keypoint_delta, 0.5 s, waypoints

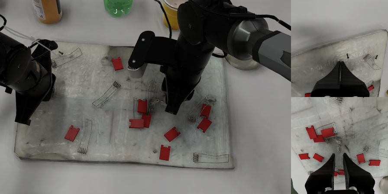R 95 664 334, -8 99 -7, 30 9 95, 15. L -139 683 344, 12 96 25, 22 -27 94, 0. Camera 710, 6 89 44, 100 -7 0

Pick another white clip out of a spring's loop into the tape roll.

R490523496501502507498500498 L496510496497504491497503491
